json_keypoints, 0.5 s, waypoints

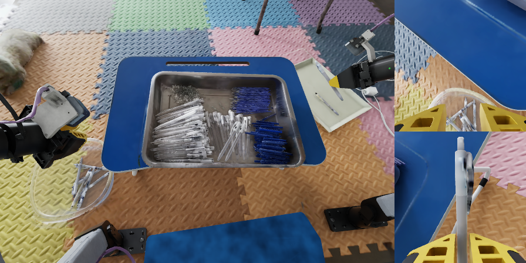R 363 -285 60, 33 53 -78, 46 -81 -35, 7. L 232 399 85, 50 -36 -79, -77 -61 -21, 24. Camera 20 170 474, 45 -8 -89, -9 -99 5
{"right": {"points": [323.6, -348.2, 154.5, 357.0, -274.1, 65.2, 369.3, -295.9, 55.8]}, "left": {"points": [172.0, 442.7, 179.9, 215.1, 386.0, 80.8, 249.0, 412.9, 90.1]}}

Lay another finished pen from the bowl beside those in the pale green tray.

{"right": {"points": [389.2, -455.8, 52.3, 418.4, -412.4, -56.2, 426.7, -430.3, -59.2]}, "left": {"points": [142.9, 522.1, 51.7, 202.6, 475.5, -43.9, 218.1, 516.1, -44.1]}}
